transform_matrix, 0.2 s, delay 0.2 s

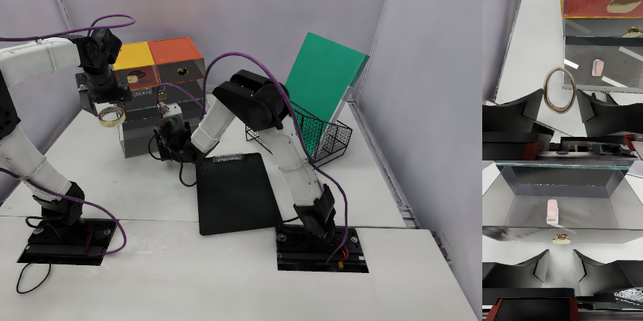R 325 110 35, 86 36 -37, 40 -92 2, 54. L 319 282 177, 56 29 -78, 41 -91 -4, 73. Camera -437 -137 637, 76 3 -65, 4 -100 0
right matrix: 0.329 0.400 0.855 0.325 0.168 -0.916 0.364 0.110 0.929 0.024 -0.369 0.035; gripper: 0.054
left matrix: 0.722 0.410 0.558 0.319 0.295 -0.911 0.289 0.282 0.626 -0.044 -0.778 0.177; gripper: 0.073

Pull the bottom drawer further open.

right matrix: 0.313 0.385 0.868 0.326 0.145 -0.923 0.357 0.108 0.939 0.014 -0.344 0.049
left matrix: 0.719 0.412 0.560 0.321 0.296 -0.910 0.289 0.280 0.629 -0.043 -0.777 0.176; gripper: 0.032
